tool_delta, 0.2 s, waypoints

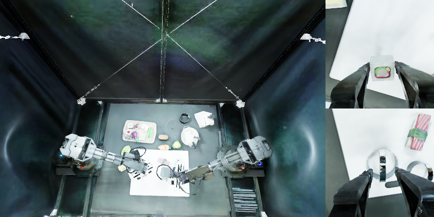R 85 1126 103, -34 94 6, 15 -1 99, 35. L -88 1183 128, 0 100 0, 88 0 48, 36. Camera 1240, 2 90 43, 100 -2 0

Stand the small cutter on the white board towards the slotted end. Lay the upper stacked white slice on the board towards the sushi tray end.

R500500500500500500501 L503496507501502500489
